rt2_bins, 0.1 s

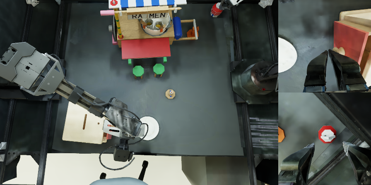R 349 -348 93, 24 24 -94, 72 -69 0, 59. L -203 113 56, 3 31 -95, 8 95 31, 0. Camera -239 26 818, 22 1 -97, 2 -100 -1

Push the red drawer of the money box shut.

0 128 128 128 128 128 128 0 128 132 128 128 128 128 255
